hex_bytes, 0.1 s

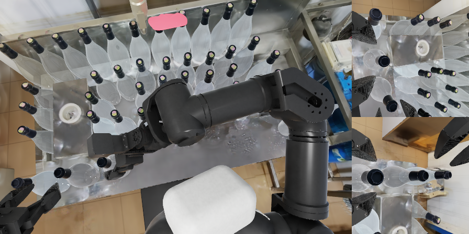R -220 675 60, -68 72 -16, -22 2 98, 60. L -349 606 -7, -2 83 56, 100 -1 4, 60. Camera 944, 0 96 29, 100 0 0

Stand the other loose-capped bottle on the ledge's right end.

87E8046DD8008008005A58008008008008008005AF
